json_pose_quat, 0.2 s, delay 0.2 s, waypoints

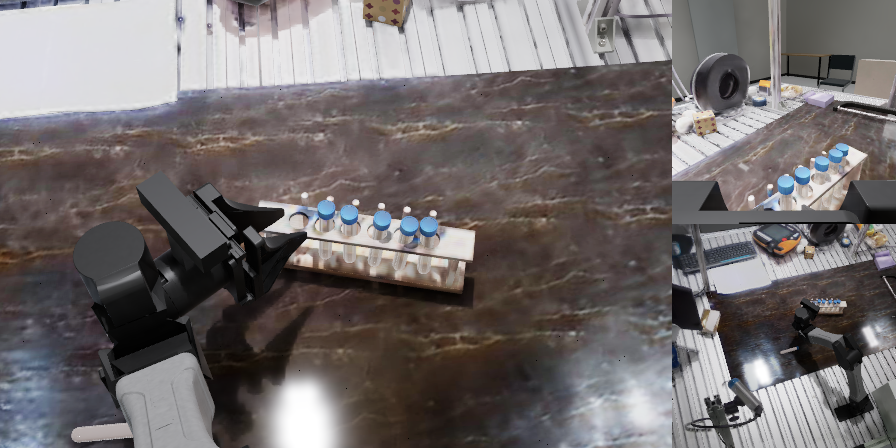R 545 19 119, 59 -80 -4, -81 -59 -1, 33. Camera 149 6 805, 50 -5 -86, -9 -100 0
{"arm": {"position": [0.545, 0.019, 0.119], "rotation": [0.310, 0.643, -0.328, 0.619], "gripper": 0.033}}

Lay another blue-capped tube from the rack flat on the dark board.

{"arm": {"position": [0.548, 0.016, 0.118], "rotation": [0.315, 0.640, -0.333, 0.617]}}
